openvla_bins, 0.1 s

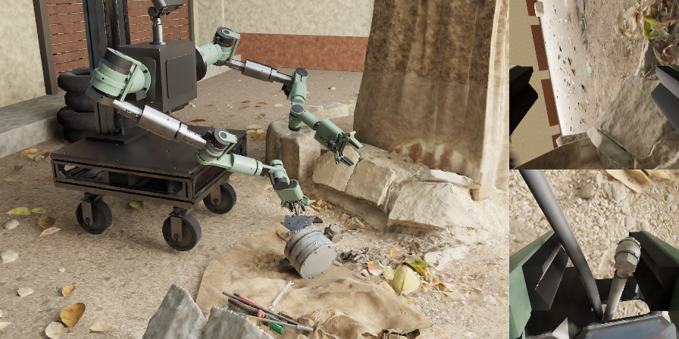R 182 164 2143, 32 53 78, 94 -9 -32, 42. L 384 -49 1913, 63 59 -50, -24 77 59, 74. Camera 962, 0 -94 -34

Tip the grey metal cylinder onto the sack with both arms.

127 121 125 129 128 128 148 128 128 128 128 128 128 254
